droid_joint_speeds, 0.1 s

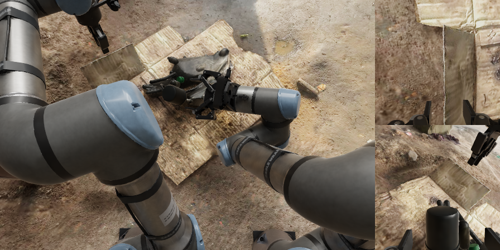R joints -64 -116 -131 32 131 -42, 488 68 213, 27 86 -43, 95 -16 27, 88. L joints -67 -125 -68 -88 93 76, 666 368 198, -21 -2 -98, -80 -58 18, 42. Camera 180 61 924, 28 1 -96, 2 -100 -1

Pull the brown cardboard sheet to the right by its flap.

[0.03, -0.05, 0.03, 0.04, -0.03, 0.02, 0.00, 0.01, 0.01, -0.12, 0.12, 0.00, 0.01, 0.52]
